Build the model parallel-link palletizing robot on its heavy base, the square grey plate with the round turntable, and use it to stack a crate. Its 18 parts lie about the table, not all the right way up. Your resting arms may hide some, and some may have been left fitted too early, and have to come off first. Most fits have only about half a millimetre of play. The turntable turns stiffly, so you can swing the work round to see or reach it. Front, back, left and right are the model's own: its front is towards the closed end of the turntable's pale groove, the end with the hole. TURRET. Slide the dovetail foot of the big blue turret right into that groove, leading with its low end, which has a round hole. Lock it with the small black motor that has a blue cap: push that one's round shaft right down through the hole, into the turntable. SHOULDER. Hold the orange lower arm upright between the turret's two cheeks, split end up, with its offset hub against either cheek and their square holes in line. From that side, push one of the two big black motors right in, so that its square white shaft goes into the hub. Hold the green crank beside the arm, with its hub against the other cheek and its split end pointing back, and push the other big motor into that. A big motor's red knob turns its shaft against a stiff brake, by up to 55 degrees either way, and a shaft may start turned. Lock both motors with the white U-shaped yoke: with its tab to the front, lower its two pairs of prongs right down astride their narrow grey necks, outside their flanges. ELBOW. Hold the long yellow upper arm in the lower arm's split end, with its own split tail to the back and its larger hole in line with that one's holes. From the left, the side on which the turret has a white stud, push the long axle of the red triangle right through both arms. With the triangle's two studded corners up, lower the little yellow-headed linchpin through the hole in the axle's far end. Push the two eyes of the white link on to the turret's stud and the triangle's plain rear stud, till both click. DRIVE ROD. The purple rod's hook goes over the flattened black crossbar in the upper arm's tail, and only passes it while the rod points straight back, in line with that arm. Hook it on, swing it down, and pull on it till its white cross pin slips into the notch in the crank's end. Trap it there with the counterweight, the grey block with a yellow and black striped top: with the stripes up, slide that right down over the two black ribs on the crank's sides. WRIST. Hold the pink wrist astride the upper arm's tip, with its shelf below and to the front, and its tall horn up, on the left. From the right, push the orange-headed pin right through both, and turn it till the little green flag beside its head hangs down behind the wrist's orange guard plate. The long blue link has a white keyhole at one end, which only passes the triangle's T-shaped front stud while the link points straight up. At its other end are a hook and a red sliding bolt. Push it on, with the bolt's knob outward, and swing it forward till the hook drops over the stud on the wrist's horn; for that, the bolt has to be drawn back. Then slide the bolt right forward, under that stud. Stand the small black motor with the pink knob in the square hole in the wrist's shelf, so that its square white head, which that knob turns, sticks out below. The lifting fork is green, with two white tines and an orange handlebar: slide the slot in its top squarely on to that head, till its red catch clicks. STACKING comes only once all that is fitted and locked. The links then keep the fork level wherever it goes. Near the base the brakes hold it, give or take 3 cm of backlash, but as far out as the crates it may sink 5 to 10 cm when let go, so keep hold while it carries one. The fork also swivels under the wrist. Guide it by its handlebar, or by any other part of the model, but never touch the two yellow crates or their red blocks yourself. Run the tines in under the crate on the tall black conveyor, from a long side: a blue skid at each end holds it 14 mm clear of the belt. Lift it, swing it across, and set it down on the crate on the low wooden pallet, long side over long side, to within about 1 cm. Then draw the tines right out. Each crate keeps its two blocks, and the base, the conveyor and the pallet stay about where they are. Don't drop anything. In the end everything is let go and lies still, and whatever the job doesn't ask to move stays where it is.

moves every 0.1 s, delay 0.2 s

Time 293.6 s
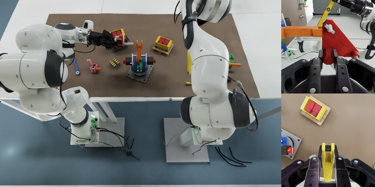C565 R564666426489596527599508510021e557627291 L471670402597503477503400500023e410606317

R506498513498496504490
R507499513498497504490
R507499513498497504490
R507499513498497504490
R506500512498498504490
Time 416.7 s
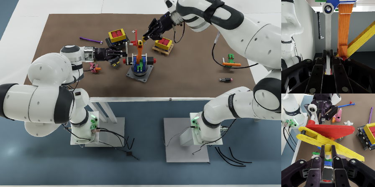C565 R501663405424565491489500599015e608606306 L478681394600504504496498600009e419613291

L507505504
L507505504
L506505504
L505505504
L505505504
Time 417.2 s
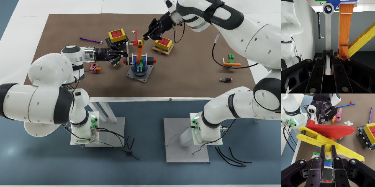C565 R501663405424565491489500599015e608606306 L479682393600504504496498600009e419613291

L505505504
L505504504
L503503504
L502501504
L501500504
L500500503
hold
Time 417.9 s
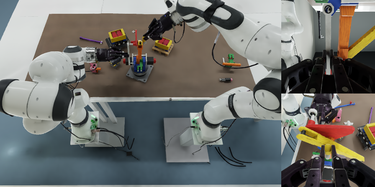C565 R501663405424565491489500599015e608606306 L480683394600503503497499600009e418612294

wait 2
L499500498
L499500498
L499500498
L499500498
L499500498
L499500498
L499500498
L499500498
L499500498
L499500498
L499500498
L500500498
L502501498
L503501498
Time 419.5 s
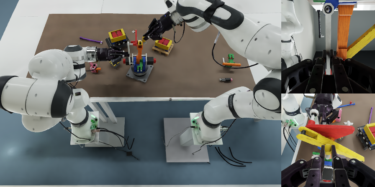C565 R501663405424565491489500599015e608606306 L480683395600502503497498600009e417611296

L505501499
L505501500
L506500501
L507499501
L509499501
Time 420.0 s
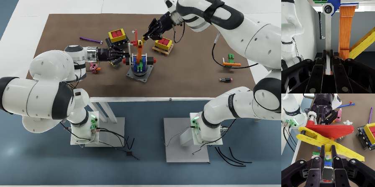C565 R501663405424565491489500599015e608606306 L481683394600504502498498600009e418611295

L510499501
L511499501
L512500501
L512500501
L512500501
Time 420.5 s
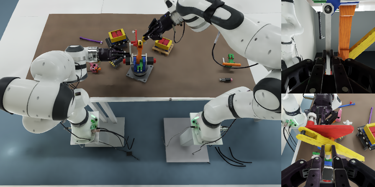C565 R501663405424565491489500599015e608606306 L482683394600504502498497600009e418612295

L513500501
L514500501
L514500501e489497502
L512500501e489497502
L510500501
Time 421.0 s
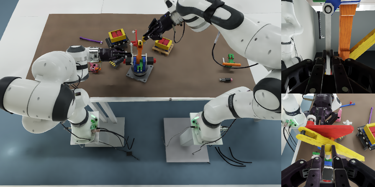C565 R501663405424565491489500599015e608606306 L484683394600503503497497600009e419612295

L508500501
L507500501
L506500501
L506500502
L506500502
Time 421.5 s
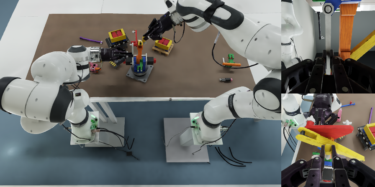C565 R501663405424565491489500599015e608606306 L485683394600504503497496600009e418612294

L506500502
L506500501
L505500501
L505500501
R500500499500500500518 L502500500499500500491
R500500499500500500518 L499500499500500500491
